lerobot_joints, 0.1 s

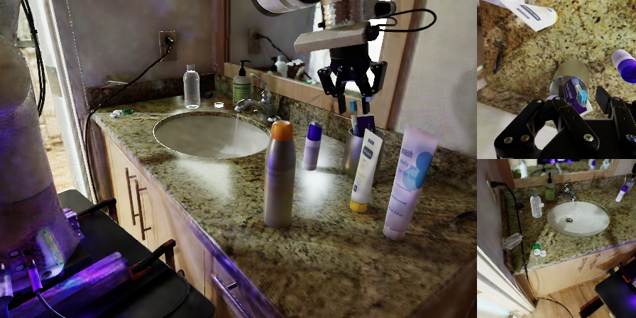R joints -7 14 -19 -114 -5 139 -23, 576 -305 171, 13 -21 -97, 1 98 -21, 50. Camera -90 -575 377, 66 60 -44, 68 -74 1
{"j1.pos": -7.2, "j2.pos": 14.3, "j3.pos": -19.5, "j4.pos": -113.7, "j5.pos": -4.8, "j6.pos": 139.3, "j7.pos": -23.4, "grip.pos": 56}

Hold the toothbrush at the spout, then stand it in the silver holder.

{"j1.pos": -7.1, "j2.pos": 14.1, "j3.pos": -19.5, "j4.pos": -113.8, "j5.pos": -4.9, "j6.pos": 139.3, "j7.pos": -23.3, "grip.pos": 56}
